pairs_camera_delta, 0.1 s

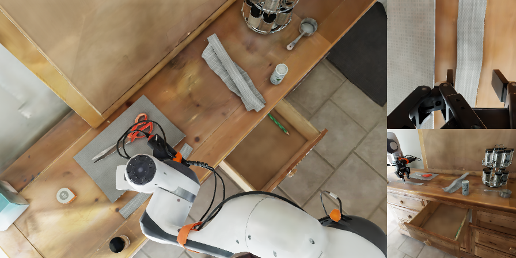R -119 170 1113, 0 24 97, 73 67 -16, 49. Camera 1160, 0 -24 -97

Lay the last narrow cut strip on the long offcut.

position x=-2 y=+6 z=+22 rotation rx=+0.7 ry=-0.6 rz=+1.1 grip=+1
